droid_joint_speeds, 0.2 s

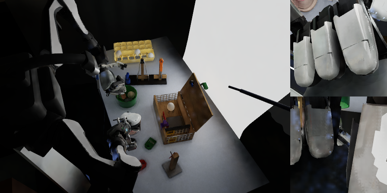R joints -50 -47 18 38 28 -117, 214 -90 77, -35 23 -91, -69 -72 8, 23, tips 34 97 69, 35 48 74, 22 72 5, 35 72 -11, 51 70 -24. L joints 63 -34 36 -122 55 -88, 273 148 126, 17 -4 -98, -25 -97 0, 32, tips 37 -100 72, 37 -42 74, 19 -71 12, 34 -70 -2, 41 -78 -26. Camera 122 -570 1023, 22 56 -80, 93 -37 0

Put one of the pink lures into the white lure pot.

[0.23, -0.28, -0.09, 1.15, 0.25, -1.03, 0.68, 0.000, 0.000, 0.000, 0.000, 0.000, 0.000, 0.000, 0.000, 0.000, 0.000, 0.000, 0.000, 0.000, 0.000, 0.000, 0.25, -0.13, 0.09, -0.12, 0.19, 0.95, 0.84, 0.000, 0.000, 0.000, 0.000, 0.000, 0.000, 0.000, 0.000, 0.000, 0.000, 0.000, 0.000, 0.000, 0.000, 0.000]
